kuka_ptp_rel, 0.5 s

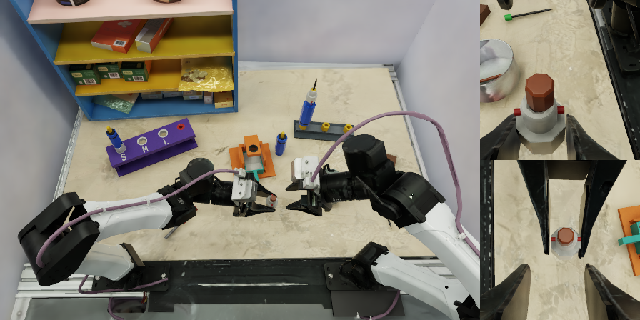R joints 39 47 57 -47 -37 -36, 124 -91 258, 11 87 -49, 99 -4 15, 35. L joints -53 77 31 38 41 13, 144 -57 181, -7 -99 -11, -99 8 -12, 28. Camera -165 22 949, 49 0 -87, -1 -100 0

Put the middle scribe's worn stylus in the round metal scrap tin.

R: PTP_REL {A1 3.70, A2 1.48, A3 -2.09, A4 5.35, A5 3.41, A6 2.83}
R: GRIP(35.0)
L: GRIP(0.0)
